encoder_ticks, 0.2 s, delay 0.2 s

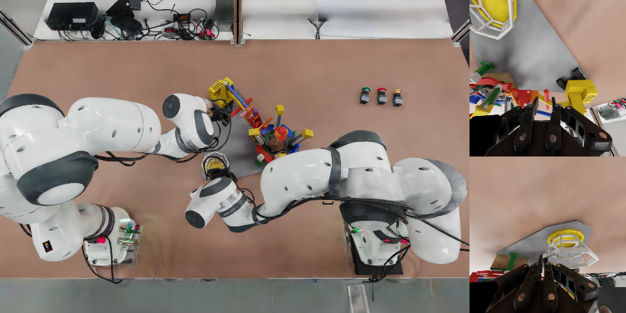R joints 75 42 10 -97 -56 111 -42, 224 59 65, 67 -25 -70, 33 94 -1, 4. L joints -65 18 7 -129 -74 186 -117, 435 63 165, 39 -40 -83, 73 69 1, 30. Camera -83 20 1058, 34 0 -94, 0 -100 0
2901,2524,2163,942,1411,3307,1567,4,1307,2248,2131,582,1204,4159,722,30

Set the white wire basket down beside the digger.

2902,2531,2169,952,1423,3307,1561,0,1307,2248,2131,582,1204,4159,722,29
